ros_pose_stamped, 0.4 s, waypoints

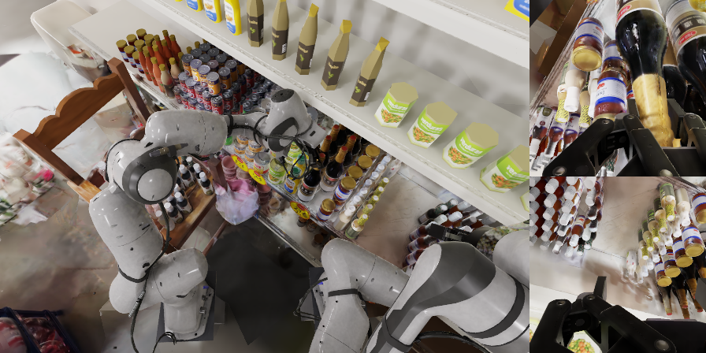R 39 -431 664, 42 -22 -88, 37 93 -5, 89. L 412 -224 383, -13 -47 -87, 99 -14 -8, 35. Camera -127 13 1275, 48 -3 -88, -4 -100 1
right_pose: {position: {x: 0.0385, y: -0.4309, z: 0.6642}, orientation: {x: 0.180, y: 0.953, z: -0.069, w: 0.233}}
right_gripper: {position: 0.0888}
left_pose: {position: {x: 0.4117, y: -0.2236, z: 0.3833}, orientation: {x: 0.724, y: 0.642, z: -0.211, w: 0.134}}
left_gripper: {position: 0.0348}

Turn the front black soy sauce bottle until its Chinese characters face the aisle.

right_pose: {position: {x: 0.0381, y: -0.4317, z: 0.6644}, orientation: {x: 0.181, y: 0.953, z: -0.069, w: 0.233}}
left_pose: {position: {x: 0.4136, y: -0.2257, z: 0.3915}, orientation: {x: 0.720, y: 0.646, z: -0.213, w: 0.139}}
left_gripper: {position: 0.0000}
